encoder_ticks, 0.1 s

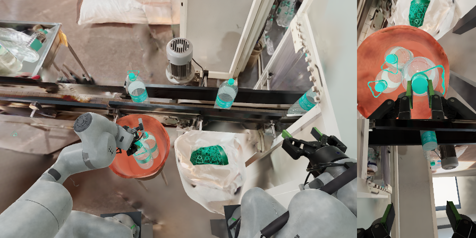R joints -49 -96 -2 -161 41 104 135, 245 -358 536, 84 3 -54, -2 100 2, 87. L joints -19 -34 11 -164 -16 138 77, 352 199 221, 10 -31 -94, -96 -27 -2, 27. Camera 24 25 1115, 45 -3 -89, -6 -100 0
1493,950,2023,212,2512,3235,3585,87,1835,1660,2172,177,1868,3622,2927,27

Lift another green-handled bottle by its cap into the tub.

1493,950,2023,212,2512,3235,3585,87,1746,1782,2209,139,1764,3777,3002,0
